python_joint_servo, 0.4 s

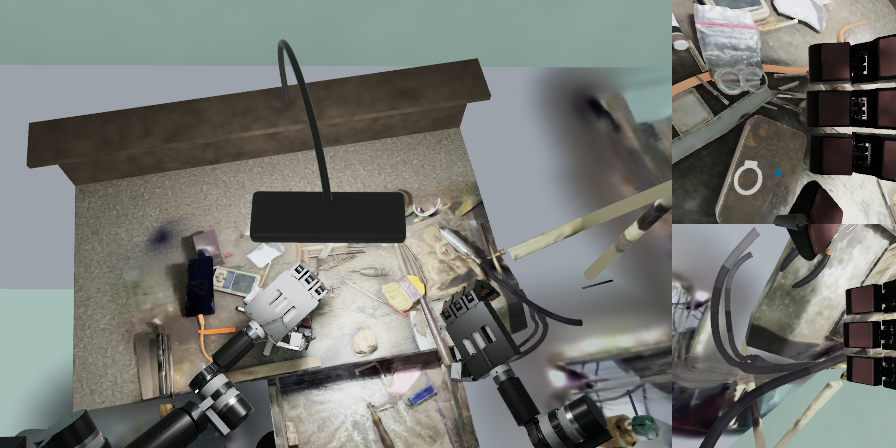R joints 94 -71 -114 -83 -18 -6 -3, 429 -291 79, 30 52 -80, 93 -36 11, 63, tips -26 91 162, -21 154 180, -26 178 157, -24 197 129. L joints 59 85 153 48 153 -28 8, 480 102 55, -11 -85 -52, -99 3 15, 16, tips -18 -100 154, -30 -110 131, -38 -133 110, -38 -150 84. Camera 42 24 1452, 43 1 -90, 1 -100 -1
right.servo_j([1.648, -1.248, -1.995, -1.444, -0.317, -0.108, -0.059])
right.gripper.move(0.063)
right.move_thumb(-0.026, 0.091, 0.162)
right.move_index(-0.021, 0.154, 0.180)
right.move_middle(-0.026, 0.178, 0.157)
right.move_ring(-0.024, 0.197, 0.129)
left.servo_j([1.033, 1.484, 2.665, 0.842, 2.665, -0.486, 0.136])
left.gripper.move(0.016)
left.move_thumb(-0.018, -0.100, 0.154)
left.move_index(-0.030, -0.110, 0.131)
left.move_middle(-0.038, -0.133, 0.110)
left.move_ring(-0.038, -0.150, 0.084)

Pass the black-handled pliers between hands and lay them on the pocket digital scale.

right.gripper.move(0.062)
right.move_thumb(-0.025, 0.091, 0.162)
right.move_ring(-0.025, 0.197, 0.129)
left.servo_j([1.049, 1.421, 2.641, 1.001, 2.639, -0.388, 0.205])
left.gripper.move(0.047)
left.move_thumb(-0.022, -0.099, 0.157)
left.move_index(-0.027, -0.145, 0.160)
left.move_middle(-0.034, -0.169, 0.138)
left.move_ring(-0.034, -0.185, 0.109)
